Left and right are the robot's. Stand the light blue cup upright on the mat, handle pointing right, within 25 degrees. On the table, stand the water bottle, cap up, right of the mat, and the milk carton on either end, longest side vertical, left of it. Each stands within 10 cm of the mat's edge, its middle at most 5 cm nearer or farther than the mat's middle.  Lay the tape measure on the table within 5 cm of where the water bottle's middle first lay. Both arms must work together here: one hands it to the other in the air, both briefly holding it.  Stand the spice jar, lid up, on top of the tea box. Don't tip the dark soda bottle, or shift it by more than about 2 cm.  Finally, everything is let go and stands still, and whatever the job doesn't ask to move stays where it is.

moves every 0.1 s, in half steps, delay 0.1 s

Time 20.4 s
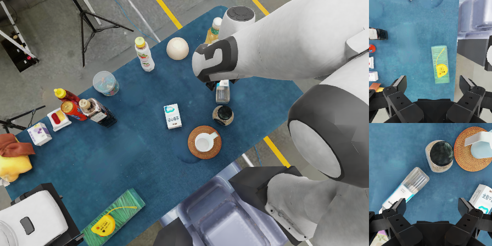C577 R534698334500599485424490436085e553549268 L438620224501600501559501419085e506537127

R529542583498560489500
R530544581498560489500
R528548580497558488500
R530552578498558486500
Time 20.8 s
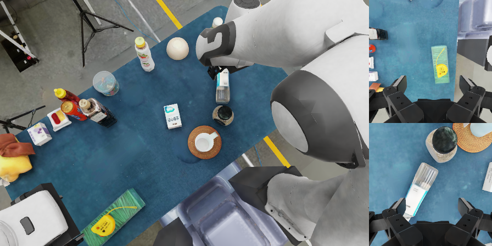C577 R539701344498599484408492461085e551554274 L438620224501600501559501419085e506537127

R526558573498556486500
R522562565499550487500
R519560556498544489500
R515556543500534490500
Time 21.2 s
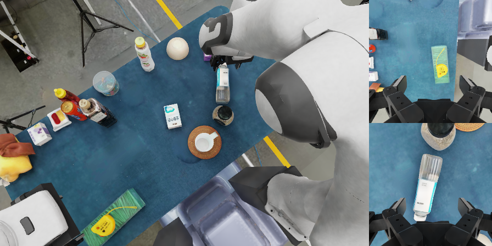C577 R542706352498598483401495486085e549561279 L438620224501600501559501419085e506537127

R512552534499526492500
R510546527500520493500
R508542523500516493500
R506538522500514493500
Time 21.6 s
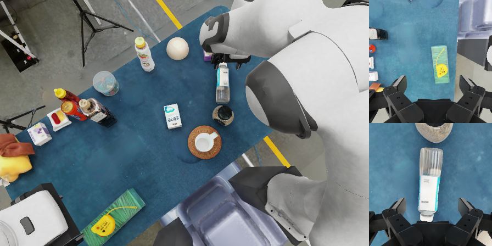C577 R544711355498598482400497497085e547566283 L438620224501600501559501419085e506537127

R506536519501512496500
R505538516501510496500
R505536514501508496500
R503530512501506496500
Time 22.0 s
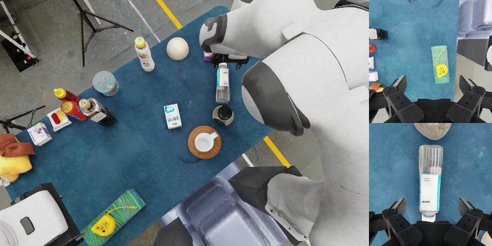C577 R544713356498598482400498501085e547569284 L438620224501600501559501419085e506537127

R501526513501506496500
R501522513502506497500
R501520513502506497500
R502520511502506497500
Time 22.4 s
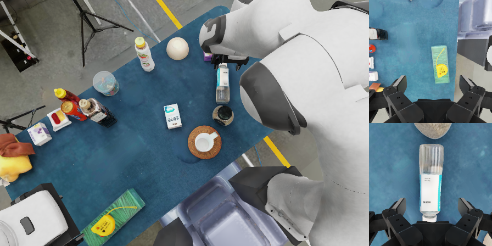C577 R544715356498598482400498502085e546570285 L438620224501600501559501419085e506537127

R502518511
R501516508
R501510508
R501504506
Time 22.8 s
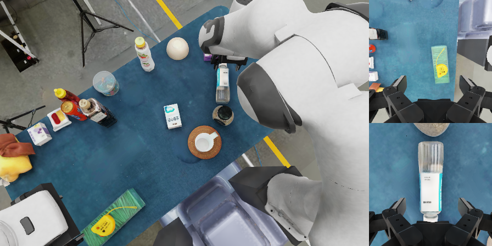C577 R545717357499598482400500504085e546572285 L438620224501600501559501419085e506537127

R499498504
R500496503
R500496500
R500496497
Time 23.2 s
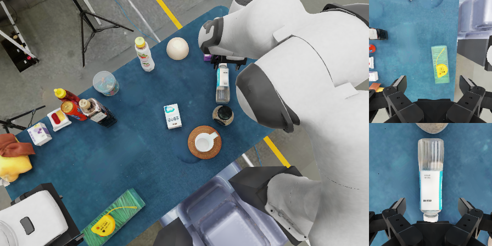C577 R545717358499598483400500504085e545572286 L438620224501600501559501419085e506537127

R500496497
R501496496
R501496496
R501496496
R501496496
R501496496
R501496496
R501496496
R501496496
R501496496
R501498496
hold
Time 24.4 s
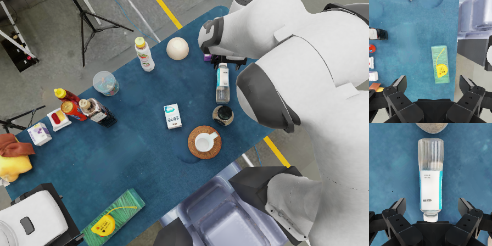C577 R545717358499598483400500504085e545572286 L438620224501600501559501419085e506537127

hold
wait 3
R500512503
R499522504
R499544504
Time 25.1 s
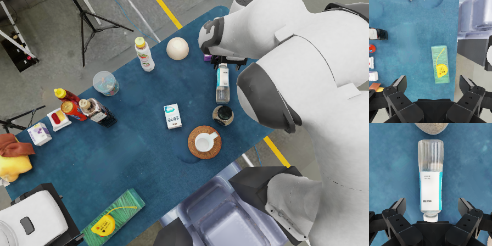C577 R545717357499598483400500504085e546572286 L438620224501600501559501419085e506537127

R500566507
R502586504
R502592504
R501588508
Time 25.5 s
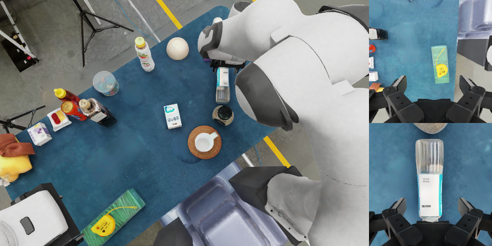C577 R544723356499598483400500505085e545575287 L438620224501600501559501419085e506537127

R501566513
R498556516
R497550518
R497548518
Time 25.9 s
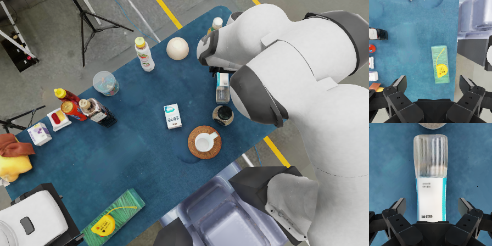C577 R545731354499598482400500505085e544580290 L438620224501600501559501419085e506537127

R498546516
R499542514
R500538510
R501536506
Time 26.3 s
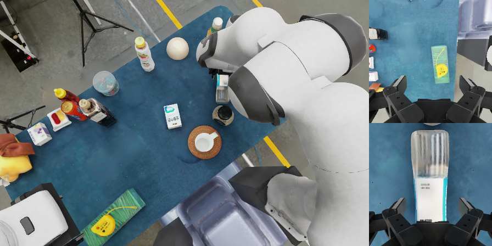C577 R544735354499598482400500505085e544583291 L438620224501600501559501419085e506537127

R502534504
R502532504
R502528507
R504524508
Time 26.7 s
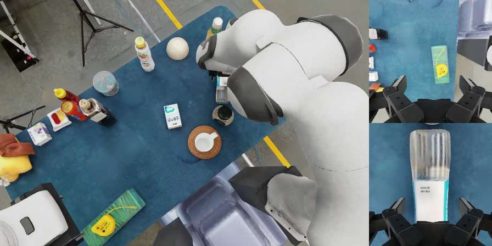C577 R544737353499598483400500505085e544584291 L438620224501600501559501419085e506537127

R503520510
R502518511
R502518511
R500518510
R500518510
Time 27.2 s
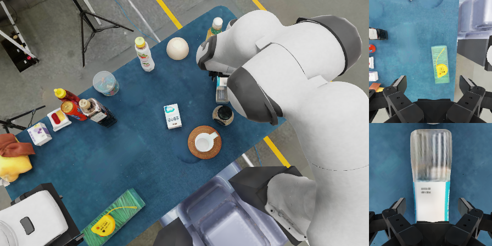C577 R545738353499598483400500505085e544585291 L438620224501600501559501419085e506537127

R500514510
R500510507
R499504504
hold
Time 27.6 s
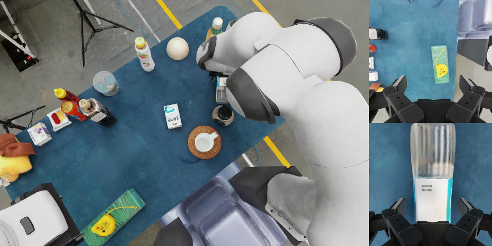C577 R545740354499599483400500504085e544587292 L438620224501600501559501419085e506537127

R498496499
R498496499
R500496497
R500496497
R500496497
R501496496
R500496497
R500496497
R501496496
R501496496
R501496496
R501496496
R501496496
R501496496
R501496496497498500460
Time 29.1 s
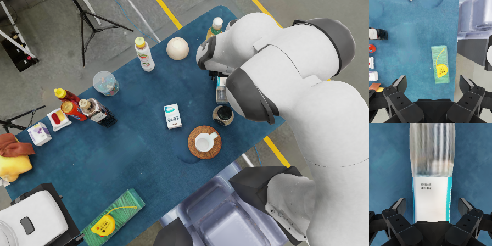C577 R545740355499599483400500504085e544588292 L438620224501600501559501419085e506537127

R501496496497498500460
R500496497498498499460
R501498498500498500460
R503498500500498500460
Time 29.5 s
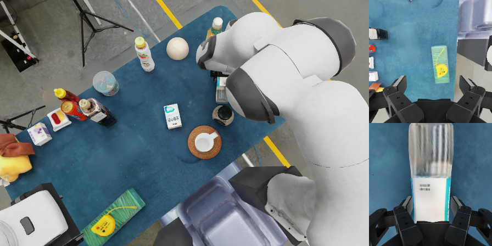C577 R544740354499598482400499504058e544587292 L438620224501600501559501419085e506537127

R503500500500498500460
R503500500500500500460
R503500500500500500460
R503482500500500500460
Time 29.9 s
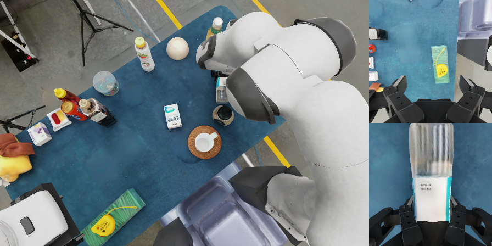C577 R545739354499598482400499504051e544587292 L438620224501600501559501419085e506537127

R503466500
R504440498499496502490
R506414499498490503490
R512406494492478511490
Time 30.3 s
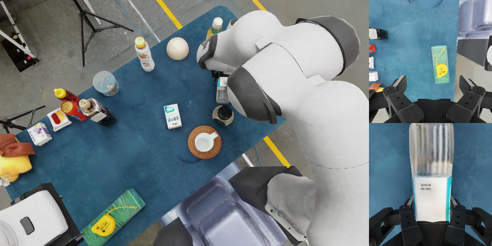C577 R545737353499598482400499502050e545585292 L438620224501600501559501419085e506537127

R517406487487468518490
R521416481485460524490
R528428478484458528490
R526438477486458529490
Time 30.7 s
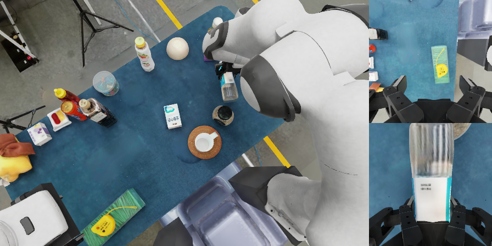C577 R548726352494597475401491486050e550576291 L438620224501600501559501419085e506537127

R523444475486456532490
R520446473488456533490
R517446473490456535490
R517448473491458536490
